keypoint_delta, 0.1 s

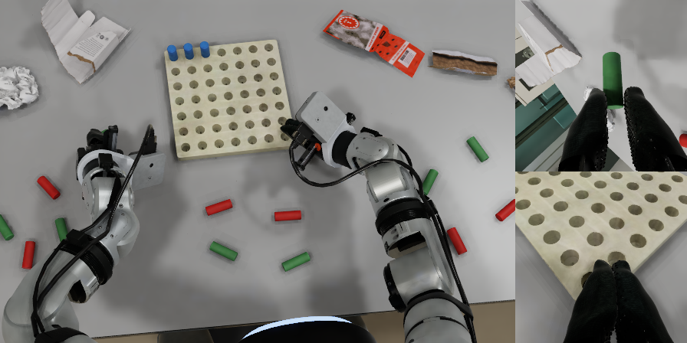R 49 940 408, -70 49 51, 58 -2 81, 0. L -237 911 374, -28 63 72, -19 70 -69, 12. Camera 963, 0 94 34, 100 0 0

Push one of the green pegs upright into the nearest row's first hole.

R501506497501505497501506497 L520488506495501496499523481
